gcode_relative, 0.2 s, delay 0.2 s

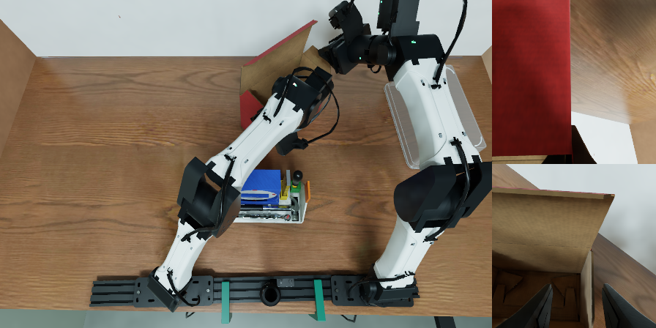R 549 -137 275, 62 50 -61, 66 -75 5, 36. L 418 22 167, 44 36 -82, -63 78 1, 2. Camera 32 53 820, 37 2 -93, 0 -100 -2

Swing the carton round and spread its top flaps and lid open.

T1 G91 G1 X3.6 Y2.4 Z-12.8 A-0.3 B-0.1 C-0.1 S37.5
T2 G91 G1 X-0.1 Y0.2 Z0.5 A0.0 B0.0 C0.0 S0.0
